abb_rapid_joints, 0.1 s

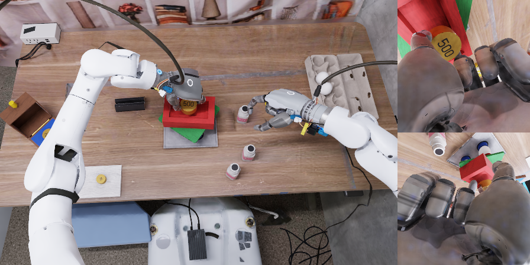R joints -66 -73 1 -118 7 7 28, 465 -164 216, -10 49 -87, -98 -21 0, 39, tips -53 -139 232, -49 -187 233, -19 -137 131, 1 -142 128, 18 -151 119. L joints -2 28 46 -70 54 -71 -25, 559 36 160, 31 13 -94, 34 -94 -2, 51, tips -83 135 223, -85 200 223, -42 139 132, -21 145 131, -2 149 119. Camera 102 24 1036, 37 -2 -93, -6 -100 0
T_ROB_R: MoveAbsJ [-66.4,-72.6,1.2,-118.1,7.1,7.4,28.5], vmax, fine, tool0;
T_ROB_R: g_MoveTo 39.2;
T_ROB_R: Set_thumb [-53.1,-138.6,232.3];
T_ROB_R: Set_index [-49.2,-187.1,232.6];
T_ROB_R: Set_middle [-19.0,-137.5,131.1];
T_ROB_R: Set_ring [0.7,-142.0,128.3];
T_ROB_R: Set_little [18.1,-150.6,119.0];
T_ROB_L: MoveAbsJ [-2.1,28.4,46.4,-69.5,54.0,-70.9,-25.3], vmax, fine, tool0;
T_ROB_L: g_MoveTo 50.9;
T_ROB_L: Set_thumb [-83.4,134.8,222.6];
T_ROB_L: Set_index [-84.8,199.6,222.9];
T_ROB_L: Set_middle [-41.7,138.6,131.6];
T_ROB_L: Set_ring [-20.7,144.7,131.4];
T_ROB_L: Set_little [-1.7,149.2,119.3];

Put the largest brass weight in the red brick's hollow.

T_ROB_R: g_MoveTo 42.1;
T_ROB_R: Set_thumb [-53.1,-138.7,232.3];
T_ROB_R: Set_index [-49.2,-186.9,232.6];
T_ROB_R: Set_middle [-19.0,-137.4,131.3];
T_ROB_L: MoveAbsJ [-2.2,28.5,46.1,-69.6,54.2,-70.8,-24.7], vmax, fine, tool0;
T_ROB_L: g_MoveTo 37.2;
T_ROB_L: Set_thumb [-83.5,134.5,222.7];
T_ROB_L: Set_index [-84.6,199.0,222.9];
T_ROB_L: Set_middle [-41.7,138.6,131.5];
